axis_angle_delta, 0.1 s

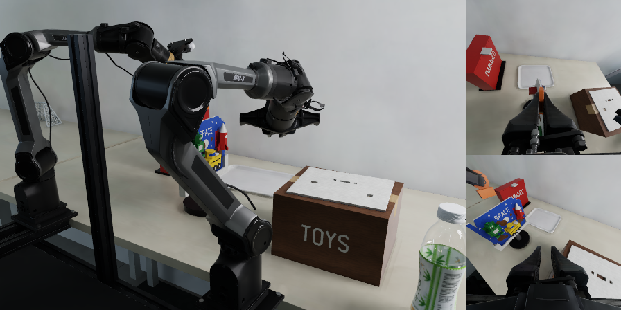R 264 -224 265, 67 47 -58, 57 -82 -1, 21. L 305 21 323, 77 -15 -62, -6 -99 15, 7. Camera -507 -614 491, 79 52 -31, 55 -84 0

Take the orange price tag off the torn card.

right position: 0.0 0.0 0.0
left position: 0.4 2.3 -0.9; rotation: -0.88 0.30 -0.35 12.2; gripper: 0.0
